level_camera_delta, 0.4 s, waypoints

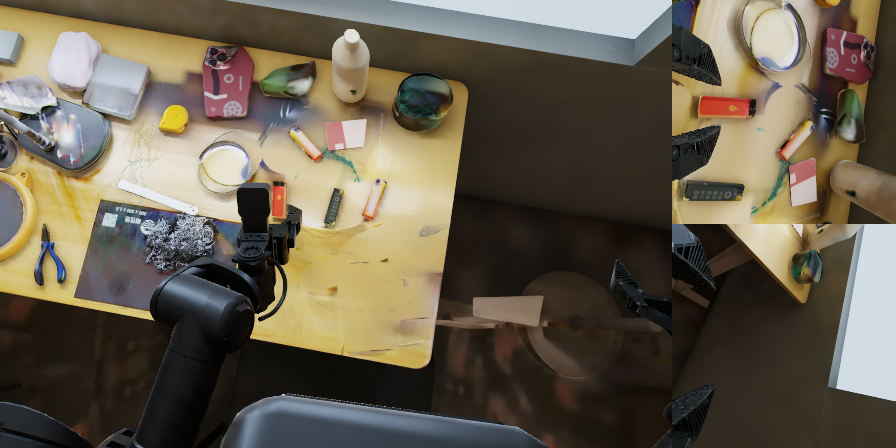R 496 764 111, -18 59 79, 97 -1 23, 95. L -118 889 205, 1 79 62, 100 -1 0, 46. Camera 928, 0 98 19, 100 0 0

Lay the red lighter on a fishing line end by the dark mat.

L499523501500501501489
